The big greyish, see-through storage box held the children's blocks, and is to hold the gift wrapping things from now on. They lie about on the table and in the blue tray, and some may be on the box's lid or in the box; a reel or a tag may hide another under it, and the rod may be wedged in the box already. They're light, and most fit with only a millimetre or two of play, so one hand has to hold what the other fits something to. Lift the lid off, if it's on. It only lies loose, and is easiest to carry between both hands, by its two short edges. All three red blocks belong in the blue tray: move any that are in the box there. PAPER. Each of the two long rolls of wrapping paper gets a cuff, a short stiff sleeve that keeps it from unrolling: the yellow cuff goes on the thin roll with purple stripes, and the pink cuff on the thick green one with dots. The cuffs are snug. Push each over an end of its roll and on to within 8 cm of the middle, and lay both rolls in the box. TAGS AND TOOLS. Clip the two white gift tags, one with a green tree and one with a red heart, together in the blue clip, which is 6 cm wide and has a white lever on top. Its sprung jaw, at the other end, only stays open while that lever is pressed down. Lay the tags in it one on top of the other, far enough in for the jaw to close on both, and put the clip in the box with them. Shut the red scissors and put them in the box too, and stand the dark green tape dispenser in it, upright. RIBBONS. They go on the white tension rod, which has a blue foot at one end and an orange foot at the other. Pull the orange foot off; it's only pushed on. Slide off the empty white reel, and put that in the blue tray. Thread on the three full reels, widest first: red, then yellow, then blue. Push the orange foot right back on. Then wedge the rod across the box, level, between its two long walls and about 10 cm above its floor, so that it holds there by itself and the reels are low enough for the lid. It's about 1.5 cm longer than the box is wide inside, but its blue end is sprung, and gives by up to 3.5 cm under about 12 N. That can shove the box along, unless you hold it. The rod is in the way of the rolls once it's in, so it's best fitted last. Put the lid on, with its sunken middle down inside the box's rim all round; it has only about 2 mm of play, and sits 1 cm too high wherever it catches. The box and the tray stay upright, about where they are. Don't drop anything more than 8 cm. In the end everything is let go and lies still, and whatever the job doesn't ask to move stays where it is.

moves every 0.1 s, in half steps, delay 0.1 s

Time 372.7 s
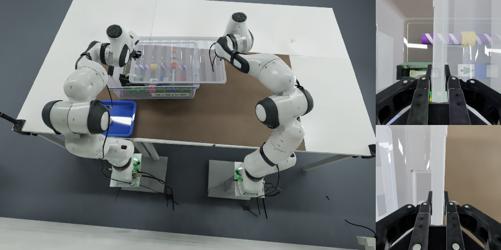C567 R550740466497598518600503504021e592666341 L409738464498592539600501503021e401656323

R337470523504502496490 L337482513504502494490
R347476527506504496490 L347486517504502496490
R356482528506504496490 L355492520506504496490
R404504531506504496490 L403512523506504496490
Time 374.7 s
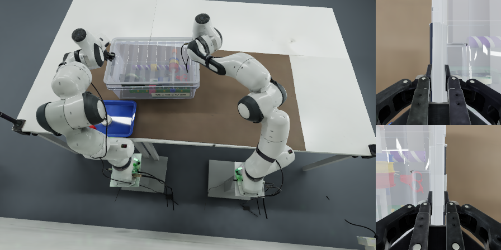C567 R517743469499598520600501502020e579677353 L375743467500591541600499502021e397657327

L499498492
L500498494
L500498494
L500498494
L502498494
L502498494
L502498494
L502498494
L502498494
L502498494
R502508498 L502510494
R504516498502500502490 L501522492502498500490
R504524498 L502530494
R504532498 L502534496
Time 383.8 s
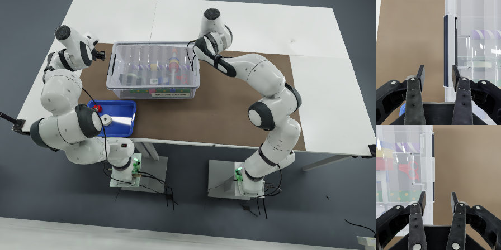C567 R525728459498598521600502503044e586666340 L368729455500591541600499503043e396656313

hold
hold
hold
hold
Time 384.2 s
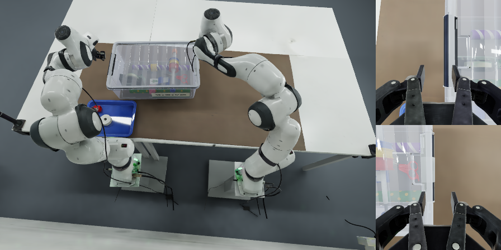C567 R525728459498598521600502503044e586666340 L368729455500591541600499503043e396656313

done
